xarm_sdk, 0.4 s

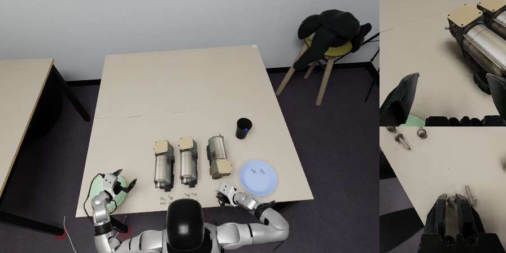R 204 -149 27, 37 56 -74, 84 -55 0, 10. L 290 265 168, 76 -54 -35, -57 -82 2, 81. Camera -86 -8 1174, 52 -2 -85, -7 -100 -2
right.set_servo_cartesian([204.3, -149.0, 26.7, 180.0, -42.3, 56.9])
right.set_gripper_position(106)
left.set_servo_cartesian([290.4, 265.1, 168.2, 177.2, -69.7, -32.4])
left.set_gripper_position(841)

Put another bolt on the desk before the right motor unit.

right.set_servo_cartesian([196.7, -144.2, 19.6, 180.6, -42.0, 59.0])
right.set_gripper_position(262)
left.set_servo_cartesian([290.6, 265.0, 168.0, 176.8, -69.8, -32.1])
left.set_gripper_position(850)
